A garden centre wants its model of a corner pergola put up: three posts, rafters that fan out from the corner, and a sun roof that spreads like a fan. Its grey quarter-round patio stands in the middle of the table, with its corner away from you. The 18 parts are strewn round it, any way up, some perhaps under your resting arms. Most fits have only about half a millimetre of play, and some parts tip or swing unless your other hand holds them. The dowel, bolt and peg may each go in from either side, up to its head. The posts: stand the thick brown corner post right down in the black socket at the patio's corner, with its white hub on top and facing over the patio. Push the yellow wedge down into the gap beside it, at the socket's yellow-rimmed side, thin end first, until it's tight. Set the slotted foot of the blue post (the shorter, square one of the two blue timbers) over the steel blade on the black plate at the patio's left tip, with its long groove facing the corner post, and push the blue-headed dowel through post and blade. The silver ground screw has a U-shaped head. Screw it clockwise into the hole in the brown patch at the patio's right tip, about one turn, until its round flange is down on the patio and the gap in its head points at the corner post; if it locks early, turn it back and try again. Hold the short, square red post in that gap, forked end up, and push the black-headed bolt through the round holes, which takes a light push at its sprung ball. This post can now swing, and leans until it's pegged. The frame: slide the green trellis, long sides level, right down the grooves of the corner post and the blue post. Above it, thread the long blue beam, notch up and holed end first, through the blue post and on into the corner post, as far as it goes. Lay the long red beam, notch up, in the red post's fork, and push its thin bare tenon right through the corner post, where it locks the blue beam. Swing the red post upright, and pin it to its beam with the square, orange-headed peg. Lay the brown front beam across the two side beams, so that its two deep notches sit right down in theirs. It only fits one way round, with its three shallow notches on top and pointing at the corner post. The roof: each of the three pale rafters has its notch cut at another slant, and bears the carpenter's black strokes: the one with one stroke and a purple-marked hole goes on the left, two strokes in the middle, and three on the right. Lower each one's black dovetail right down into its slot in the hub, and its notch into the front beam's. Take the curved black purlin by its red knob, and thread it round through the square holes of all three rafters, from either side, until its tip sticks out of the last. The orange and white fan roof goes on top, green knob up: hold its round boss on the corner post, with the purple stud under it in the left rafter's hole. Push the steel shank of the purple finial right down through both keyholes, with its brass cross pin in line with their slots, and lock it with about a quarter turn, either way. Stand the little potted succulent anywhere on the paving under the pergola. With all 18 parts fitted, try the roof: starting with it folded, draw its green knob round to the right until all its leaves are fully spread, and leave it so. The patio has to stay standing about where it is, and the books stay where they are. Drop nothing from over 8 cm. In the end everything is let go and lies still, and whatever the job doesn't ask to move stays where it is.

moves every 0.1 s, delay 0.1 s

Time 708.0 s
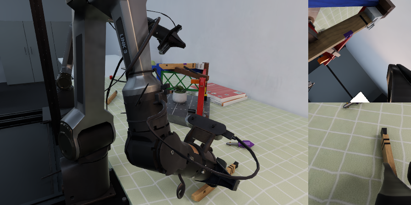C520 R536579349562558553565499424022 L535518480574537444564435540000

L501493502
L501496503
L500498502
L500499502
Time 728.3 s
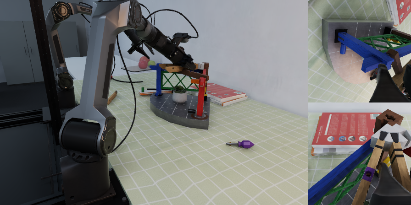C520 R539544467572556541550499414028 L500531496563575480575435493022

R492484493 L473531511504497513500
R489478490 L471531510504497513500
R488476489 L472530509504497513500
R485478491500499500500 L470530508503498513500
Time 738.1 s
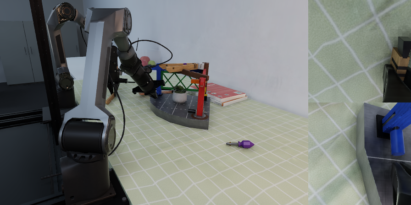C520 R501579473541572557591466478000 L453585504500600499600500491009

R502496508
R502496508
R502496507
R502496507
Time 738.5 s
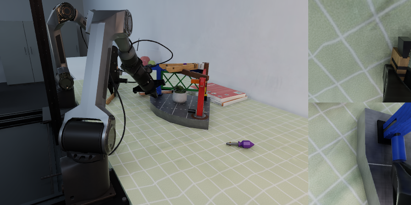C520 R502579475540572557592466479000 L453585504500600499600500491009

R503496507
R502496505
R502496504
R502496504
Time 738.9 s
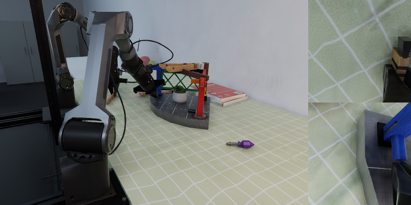C520 R502579476540572556591466478000 L453585504500600499600500491009

R502496504
R502495503
R501495503
R501495504
R501495504
R501495504
R501495503
R501495503
R501495503
R501495503
R499496498 L500486500
R498496493 L500472501
R497494488 L513472492500500497492
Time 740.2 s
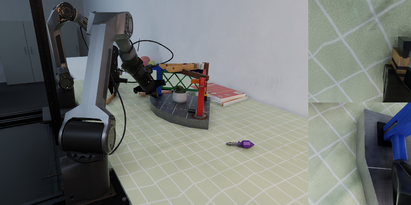C520 R502580476541572556591465478000 L453583504500600499600500491009

R495492486 L524477483499500493492
R494489488 L529485479499499492492
R491485488503498501500 L531487474498498491492
R488481487502498501500 L533487472497498490492
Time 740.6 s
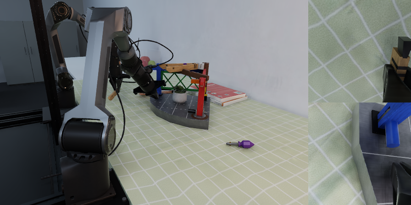C520 R502579471542572555591465477000 L459578499504600498599496490009

R487478487502498501500 L534487470497498490492
R480473489502496501500 L534486469496498489492
R475469490501494501500 L533486467495498490492
R472468491500493501500 L531487466495498490492
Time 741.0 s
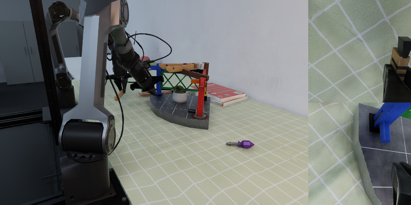C520 R499572468539571558592466479000 L468575489511599494599488490009

R476469486499493500500 L529487464494498491492
R480472480497493500500 L526488462494498492492
R484475477496493499500 L525489462493498492492
R489478473496492498500 L522489461492498493492
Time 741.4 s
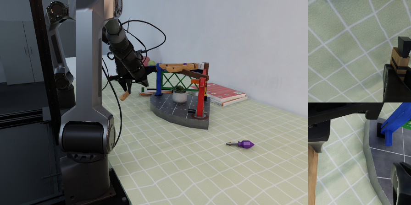C520 R491562464534572560593467486000 L476572477519598489598480491009

R494481468495491497500 L520489459492497494492
R496482467495491496500 L519489459492497494492
R497485465495491495500 L516489458491497495492
R499486464495491495500 L515488457490498495492
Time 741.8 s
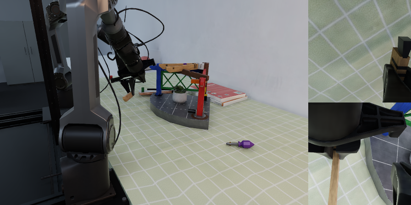C520 R489555455531574560593464497000 L481570464524595481597475494009

R499488464495491495500 L513488458490498495492
R498489461495490495500 L518483466491495493492
R497490461496489496500 L522480476491493492492
R497492465496490496500 L524479484492492492492
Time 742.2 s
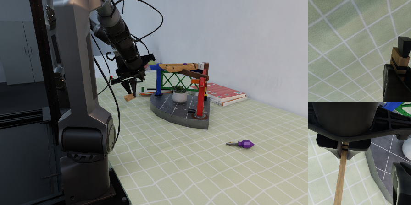C520 R488552444529576559591460508000 L483568452527593474596472498009

R497495477498494498500 L517484490494495494492
R498498488499497499500 L516485496495495495492
R499499495 L516485499496494495492
R500499497 L517484501496494494492
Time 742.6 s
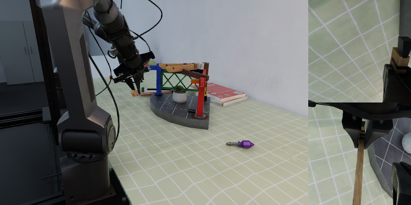C520 R488550436526577559589457517000 L489563449534589470594466506009

R499499497 L516485502496494494492
R499499497 L514486502497495495492
R499499497 L513487502497495495492
R499499497 L512487502497495495492
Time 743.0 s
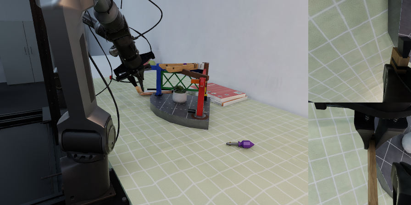C520 R488550436526577559589457517000 L492560449539587469592463511009

R499499497 L512488503497496495492
R499499497 L512487503497496495492
R499500498 L511488502498497496492
L508490502498497497492
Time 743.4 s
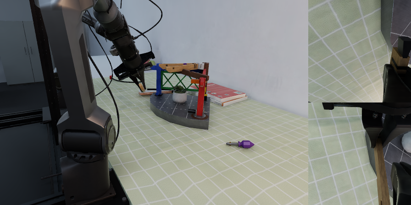C520 R488549435526577559589457517000 L494558449542585469591461515009

L506492502499498497492
L505494502499498498492
L505494501
L505494501
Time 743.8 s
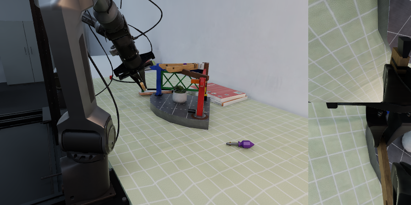C520 R488550435526577559589457517000 L494558449542585469591461516009

L505494502
L505494502
L505494501
L505494501
L505494502
L505494502
L505494501
L505494502
L505494502
L505494501
L505494501
L505494502
L505494502
L505494501
L505494501
L505494501
L505494502
L505494502
L504495502
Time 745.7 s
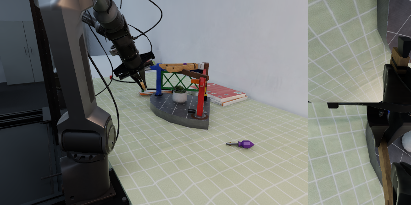C520 R488550435526577559589457517000 L495557449543585469590461516009

L503495501
L503495501
L503496501
L503496501
L503496501
L502497501
L502497501
L502497500
L501497500
L501498500
L501498500
L501498500
L501498500
L501498500
L501498500
L501498500
hold
R502507506500500500523
R504513510500500501523
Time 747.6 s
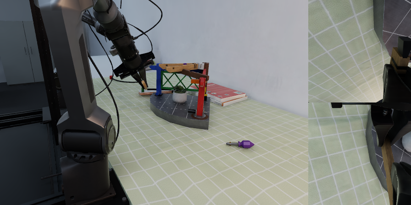C520 R488550435526577559589457517000 L496557450544584469590459517009

R504516512501500501515
R505517512
R505516511
R505514509
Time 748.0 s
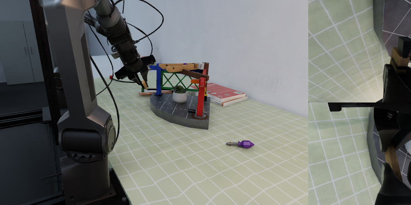C520 R488553438525576560589458516022 L496556450544584469590459517009

R504512508
R504510506
R504509506
R504509506
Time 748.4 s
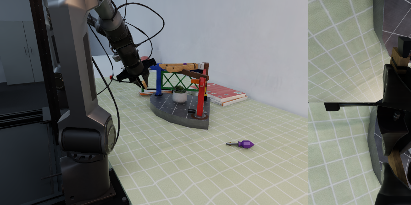C520 R489556440525576560589458516022 L496556450544584469590459517009

R504510507
R504507506
R503505504
R503503503
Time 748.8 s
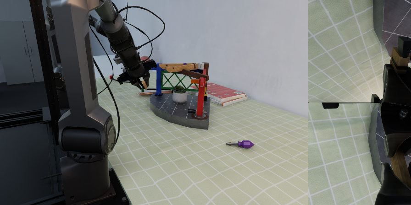C520 R489558441525576559589458516022 L496556450544584469590459517009

R503502503
R502503503
R502503503
R502503503
R502503503
R502503503
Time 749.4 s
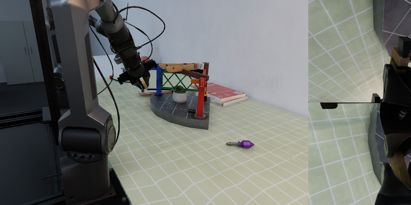C520 R490558441525576560589458516022 L496556450544584469590459517009

R502503503
R502501503
R501500502
R501499502
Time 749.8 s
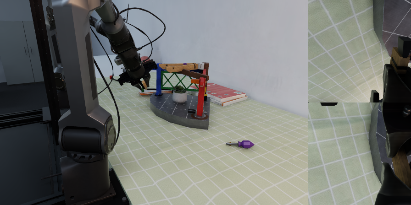C520 R490559441525577559589458516022 L496556450544584469590459517009

R501499502
R501499502
R501499502
R501499502
R501499502
R501498502
R500498501
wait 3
R500500500500499501477
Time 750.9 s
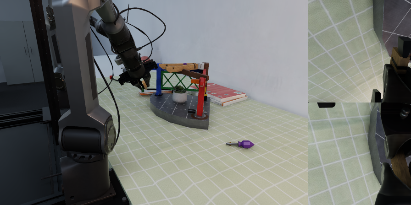C520 R490559442525577559589458516022 L496556450544584469590459517009

R500499500500499501477
R500499500500499500491
R499500500500500501492
R498500500500500500492
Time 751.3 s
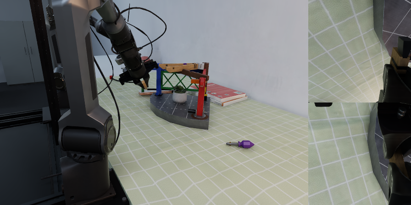C520 R490559442525577559589458517008 L496556450544584469590459517009

hold
hold
hold
hold
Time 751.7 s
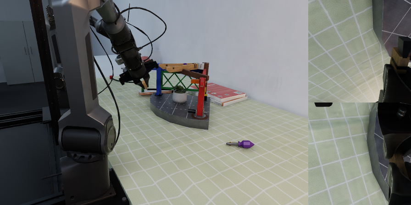C520 R491559442525576559589458517008 L496556450544584469590459517009

hold
L499500500500500500521
L499500500500500500521
L499501500500500500515
hold
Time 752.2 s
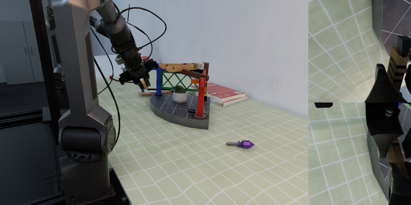C520 R490559442525576559589458516008 L496556450545584469589459517027

L495494503
L490486506
L486480508
L483478510
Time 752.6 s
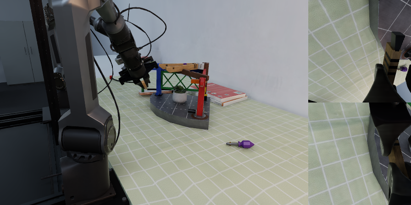C520 R490559442525576559590458516008 L495552451546583468589458519028

R511496491500505502492 L493475514496503498500
R521491482501511503492 L503472518490504495500
R528488473501515505492 L511470518489505490500
R531487467502518506492 L513468516489505487500
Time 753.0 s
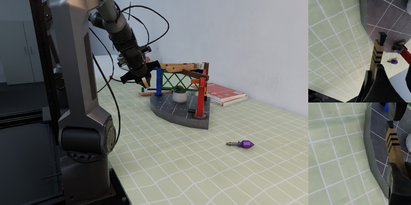C520 R494557440527576559591459511008 L495543457550578463587455522028

R526490470501515505492 L511474511492505489500
R523490471502515506492 L513474512493503488500
R523488471502516506492 L516472513494501487500
R520490474502515506492 L515476512495501488500
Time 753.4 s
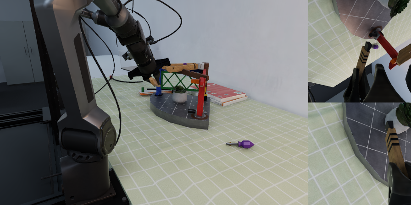C520 R502552431533576555593464494008 L500532463561566455579445527028

R523483481505516506492 L524477515496496488500
R527476487508517506492 L533477518496492487500
R529468497511517505492 L538482515496488490500
R529463507513515504492 L540487513497486492500
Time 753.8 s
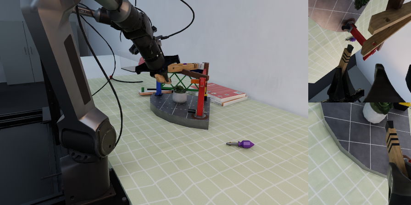C520 R510547426538576553592470476008 L508522468573553457568435535028

R525465511513512503492 L535493509497487495500
R525466512512511502492 L533495504496488497500
R526468512512511503492 L533495501495488497500
R527469512512511503492 L532495500495488497500
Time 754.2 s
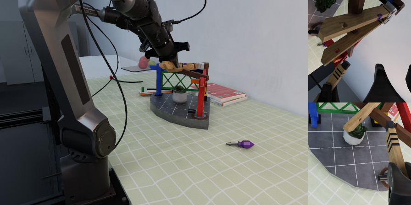C520 R519535430544568558589476460008 L519517472583545467555432548028

R528469513512511503492 L531496500496488496500
R528470515513511503492 L530496499496488495500
R528471516513510503492 L529495498496488495500
R526485524511508504492 L519499498497492497500
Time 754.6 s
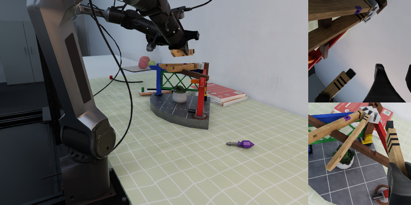C520 R528524435550562561584484448009 L528513472590537478543432560028

R523498532509506504492 L510504498499496500500
R520506535508504504492 L505507499
R517511534507503504492 L503508498
R513511531506501503492 L503508498
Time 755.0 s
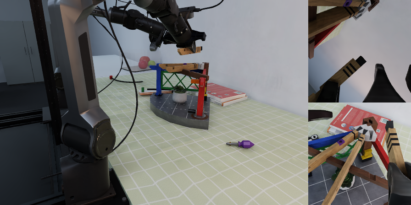C520 R535525445551559562580493441009 L531511472592535482538433564028

R510510527506501502492 L503508498
R507508523505501502492 L503508498
R505505520505501502492 L503509498
R504501514503500500492 L503509498
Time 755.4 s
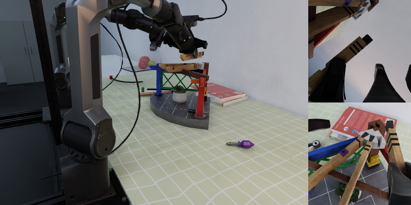C520 R538530453550559563579498439009 L531511472592535482538433564028

R503501509 L502507498
R502502505 L501506498
R502504504 L501505497
R501506504 L501505497
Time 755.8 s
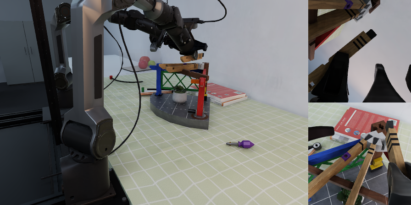C520 R539531455550558564579499439009 L531512472592535482538433564028

R501510503 L501505498
R501511502 L501505499
R501508502 L501505499
R500505502 L501505499
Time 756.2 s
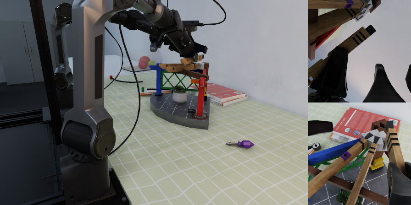C520 R539534456550558564579499439009 L531512472592535482538433564028

R500502501 L501505499
R500502501 L501505499
R500502501 L501505499
L501504499
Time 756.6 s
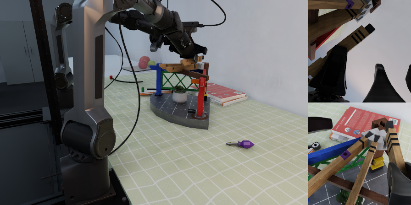C520 R539534456550558564579499439009 L531513472592536482539433564028

L501503499
L500502499
hold
hold
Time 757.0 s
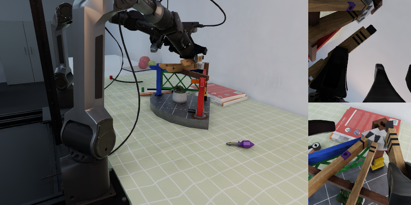C520 R539534456550557565579499439009 L532513472591536482539433564028

hold
hold
hold
hold
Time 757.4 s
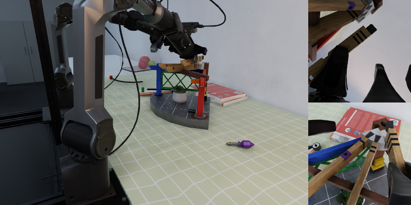C520 R539535456550557565579499439009 L532513472591536482539433563028

hold
R500501500
R500503500500501500492
R500504500
R500504500
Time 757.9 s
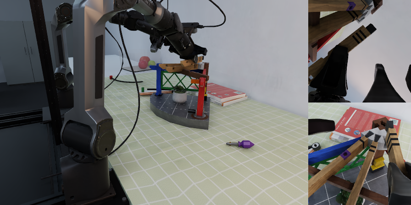C520 R539535456551557564579499439009 L532513472591536482539433563028

R500503500
hold
hold
hold
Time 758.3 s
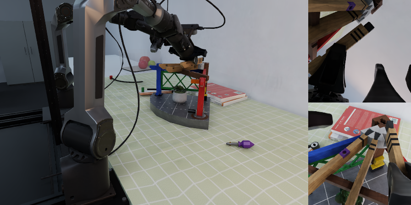C520 R539536456551557564579499439009 L532513472591536482539433563028

hold
R499501500
R499503500
R499504500
R500504500
R500504501
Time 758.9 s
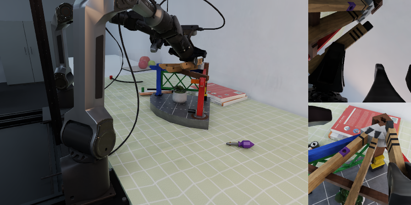C520 R539537456551557564579499438009 L532513472591536482539433563028

R500504501
R500505500
R500505500
R500505500
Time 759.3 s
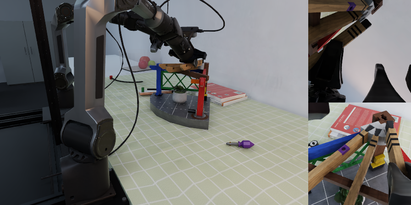C520 R539539456551557564579499438009 L532513472591536482539433563028

R500504500
R500504500
R500504500
R500503500
